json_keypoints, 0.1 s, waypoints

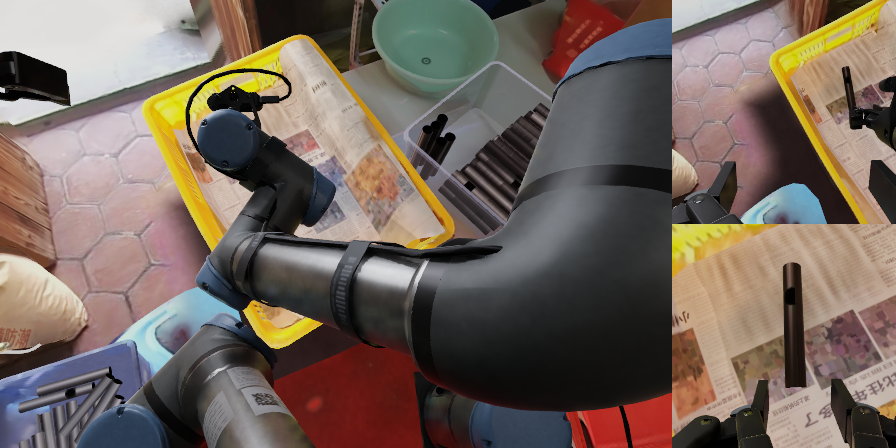R 504 139 85, 48 9 -87, 7 -100 -7, 44. L 367 309 425, 48 2 -87, 0 -100 -2, 88. Camera 69 4 760, 38 -5 -92, -6 -100 3
{"right": {"points": [446.3, 127.3, 189.7, 501.7, 170.4, 87.3, 506.3, 106.7, 83.0]}, "left": {"points": [309.4, 306.8, 530.2, 367.5, 255.6, 424.0, 367.5, 363.1, 426.6]}}

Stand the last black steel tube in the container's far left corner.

{"right": {"points": [446.8, 128.6, 185.8, 502.1, 172.3, 83.5, 506.7, 108.0, 79.0]}}
